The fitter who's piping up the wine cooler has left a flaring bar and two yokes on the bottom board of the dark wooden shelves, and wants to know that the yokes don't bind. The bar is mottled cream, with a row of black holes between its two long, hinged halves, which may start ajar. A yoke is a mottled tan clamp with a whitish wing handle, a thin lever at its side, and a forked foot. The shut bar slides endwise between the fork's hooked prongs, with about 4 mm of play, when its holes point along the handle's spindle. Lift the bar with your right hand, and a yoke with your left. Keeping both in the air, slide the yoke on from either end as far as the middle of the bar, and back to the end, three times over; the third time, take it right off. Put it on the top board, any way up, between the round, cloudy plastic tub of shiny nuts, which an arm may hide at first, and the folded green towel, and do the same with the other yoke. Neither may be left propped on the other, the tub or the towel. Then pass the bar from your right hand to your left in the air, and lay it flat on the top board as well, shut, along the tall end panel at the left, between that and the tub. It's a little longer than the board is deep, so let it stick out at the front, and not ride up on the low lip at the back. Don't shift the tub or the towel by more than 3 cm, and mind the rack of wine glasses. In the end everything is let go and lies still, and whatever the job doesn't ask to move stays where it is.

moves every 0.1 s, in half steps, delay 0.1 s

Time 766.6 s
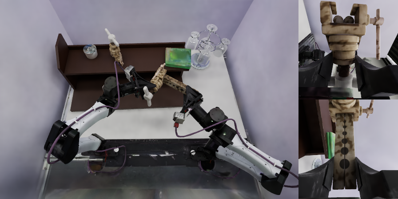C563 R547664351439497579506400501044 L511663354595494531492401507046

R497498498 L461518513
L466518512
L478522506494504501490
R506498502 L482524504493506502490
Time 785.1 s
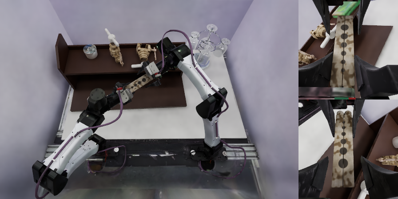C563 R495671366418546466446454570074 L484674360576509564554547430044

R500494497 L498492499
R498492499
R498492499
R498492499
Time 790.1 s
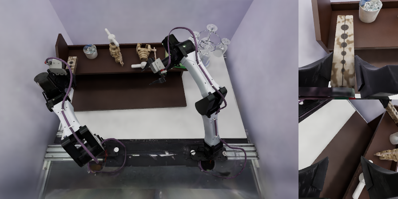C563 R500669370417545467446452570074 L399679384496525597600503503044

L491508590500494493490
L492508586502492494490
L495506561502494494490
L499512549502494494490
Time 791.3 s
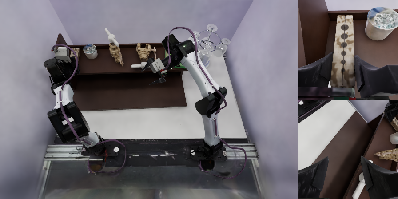C563 R500669370417545467446452570074 L396685406494525597600502505044

L511532505499498494490
L510538503496498492490
L513540499494498491490
L512540497494498491490
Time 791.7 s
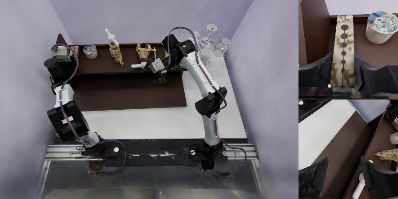C563 R500669370417545467446452570074 L395684408494522597600504505044

L514540495494498491490
L514538495494498491490
L515540493493498490490
L513540492491498491490
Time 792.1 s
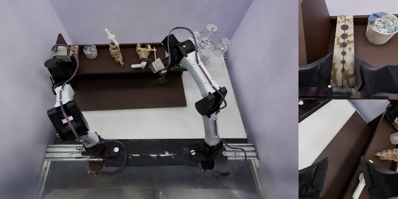C563 R500669370417545467446452570074 L395684408494521598600503506044

L509530494493500492490
L502514497
L500508497
L500508497
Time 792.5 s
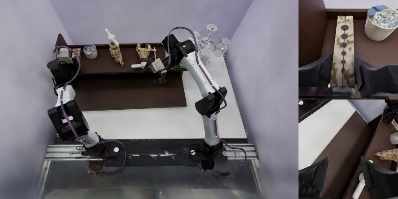C563 R500669370417545467446452570074 L397688407494524597600500506044

L500510497498500499515
L501512498497500500515
L501512498497500500515
L504534491488500493500
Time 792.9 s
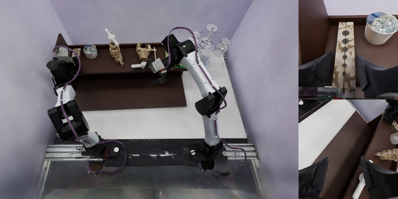C563 R500669370417545467446453570074 L396684409493517598600503506057

L506552485480500490500
L507562483475500490500
L508558469474500488500
L509552457472500487500
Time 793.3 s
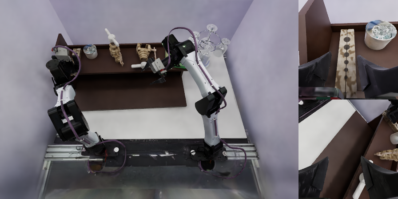C563 R500669370417545467446453570074 L396681410493513599600505506058

L512544429474500488500
L515538405475500487500
L513540391475500487500
L513544398475502487500
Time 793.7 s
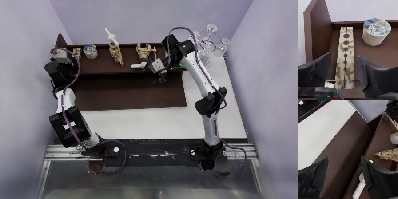C563 R500669370417545467446453570074 L397678402492512599600505507058

L515556415472504487500
L516572440469506485500
L516578447469504485500
L515578452469504485500
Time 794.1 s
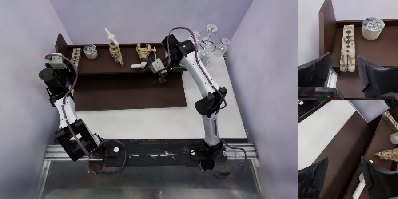C563 R500669370417545467446453570074 L397673392492511599600505508058

L513574448471504486500
L513566452473502486500
L512564457473502486500
L514570461473504486500
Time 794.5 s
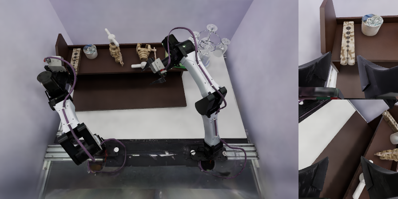C563 R500669370417545467446453570074 L397673388492512599600505507058

L511572461472504484500
L511572461473502486500
L512570464473502486500
L514570471473502486500
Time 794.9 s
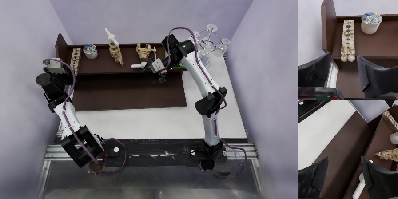C563 R500669370417545467446453570074 L397673385492512599600505507058

L512570477473502486500
L510572480473502486500
L510572480475502484500
L509570481475502484500
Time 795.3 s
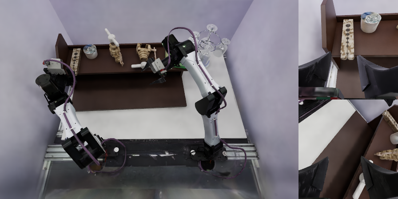C563 R500669370417545467446453570074 L398673384493513599600506507058

L509566481476502485500
L508556486479502487500
L508544489484500488500
L506534492487500491500
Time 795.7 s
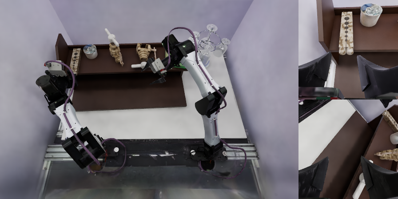C563 R500669370417545467446453570074 L398678382494519598600503506058

L504524495490500493500
L502514497494500495500
L500506500
hold
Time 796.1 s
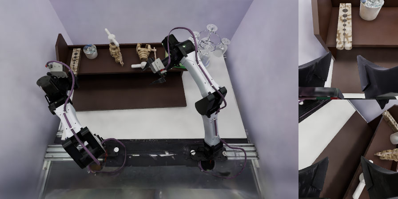C563 R500669370417545467446453570074 L399682381495524597600500506058

L498496503
L498492503
L499490502
L499490502
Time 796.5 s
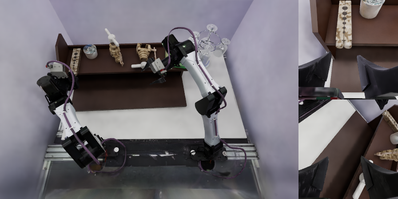C563 R500669370417545467446453570074 L399682381495525597600499506058

L499490502
L499490502
L499490502
L499490502
L499490502
L499490502
L499490502
L499492502
L499492502
L499492502
L499494502
L499494502
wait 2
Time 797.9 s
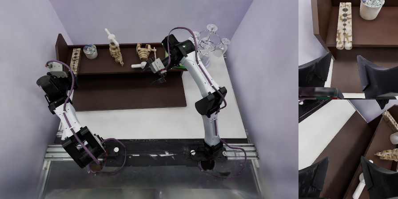C563 R500669370417545467446453570074 L399682381495524597600500506058

hold
hold
hold
hold
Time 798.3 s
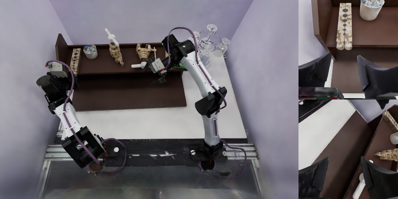C563 R500669370417545467446453570074 L399681381495524597600500506058

done
